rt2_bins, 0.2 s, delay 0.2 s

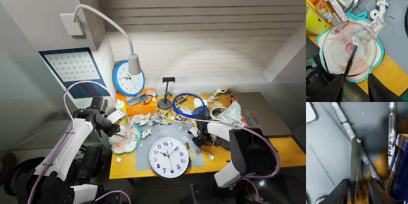R 252 -288 14, 4 -8 -100, 48 -87 9, 22. L 290 201 194, 27 -29 -92, -71 -71 1, 27. Camera -66 27 822, 65 -4 -76, -6 -100 0

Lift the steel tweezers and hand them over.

0 128 128 128 128 128 128 221 128 128 128 128 128 128 177
